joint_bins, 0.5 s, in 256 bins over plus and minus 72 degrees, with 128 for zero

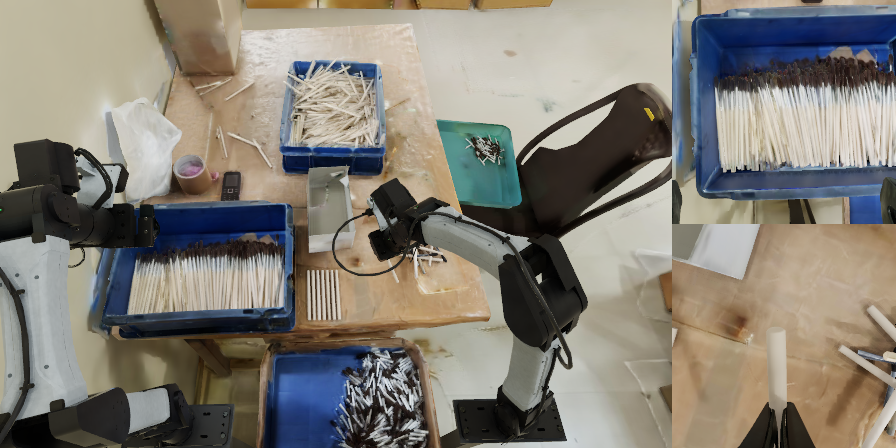R joints 32 110 79 -39 1 9, 367 -102 109, 29 17 -94, 40 -92 -4, 6. L joints 13 76 98 -84 6 11, 270 376 355, 48 0 -88, 2 -100 1, 98. Camera -112 26 950, 55 -2 -84, -2 -100 1

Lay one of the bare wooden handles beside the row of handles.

150 159 164 104 129 174 3 128 128 128 128 128 128 255
